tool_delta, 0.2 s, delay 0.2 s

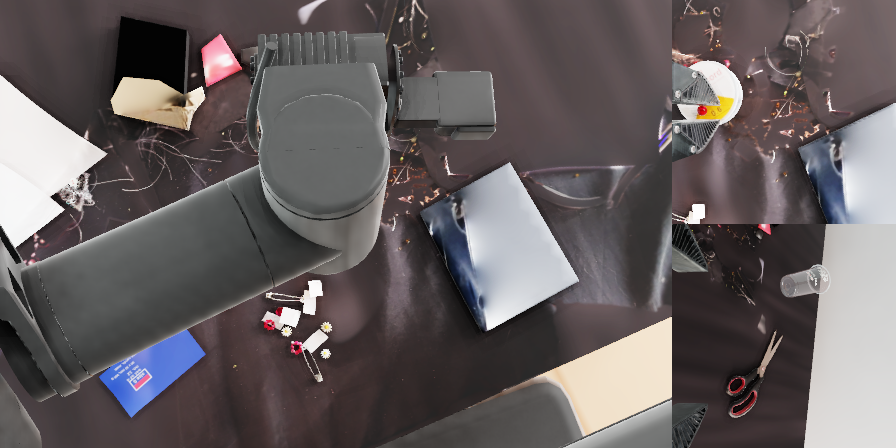R 290 635 309, -47 59 65, 82 2 58, 108. L -7 818 226, 0 100 -1, 5 -1 -100, 15. Camera 850, 0 98 21, 100 0 0

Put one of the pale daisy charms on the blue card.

L501529480501500500501
